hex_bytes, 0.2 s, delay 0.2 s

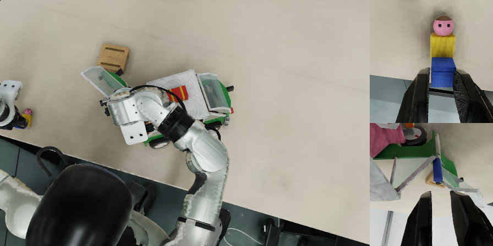R -131 766 306, -12 87 48, -96 1 -27, 19. L -431 896 282, 1 100 5, 99 0 -12, 22. Camera 928, 0 95 30, 100 0 0

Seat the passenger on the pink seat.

800800800800800800C718017FD75C800800800FFF
